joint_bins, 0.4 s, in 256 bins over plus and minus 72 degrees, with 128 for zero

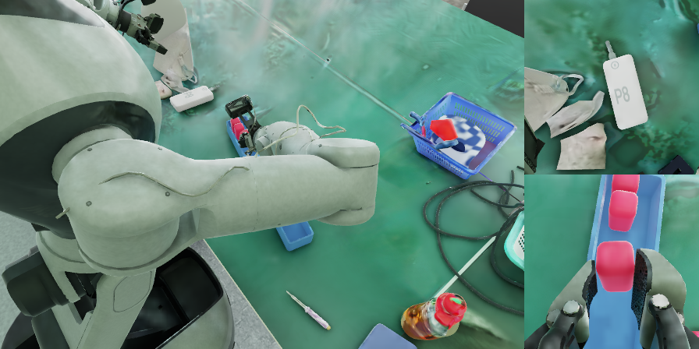R joints -4 -68 -35 -85 -23 -6 -1, 389 82 100, 14 78 -61, 99 -11 9, 27. L joints 103 -68 -136 -113 33 -49 -66, 351 445 247, 74 -31 -59, -39 -92 0, 121. Camera 3 -475 847, 36 45 -82, 78 -62 0

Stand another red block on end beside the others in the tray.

117 126 128 143 117 123 101 53 128 128 128 128 128 128 128 255
